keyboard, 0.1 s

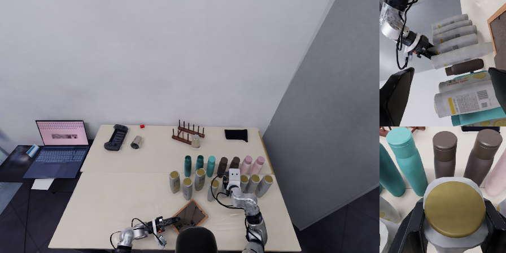R 213 830 443, -1 53 85, 100 0 0, 38. L -40 885 260, 96 2 29, -10 96 26, 76. Camera 1009, 1 72 69, 100 -2 0

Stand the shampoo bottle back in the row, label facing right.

R> x23
